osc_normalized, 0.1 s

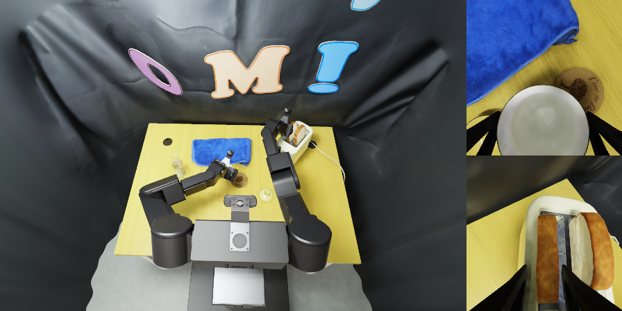R 660 -261 180, 39 -56 -73, -60 -75 27, 37. L 460 66 95, 43 -22 -87, -50 -87 -3, 91. Camera -177 4 1264, 53 2 -85, 2 -100 -1

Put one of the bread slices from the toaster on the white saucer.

[0.000, 0.000, 0.000, 0.000, 0.000, 0.000, 0.24, -0.004, 0.000, -0.003, 0.000, 0.000, 0.000, -0.76]
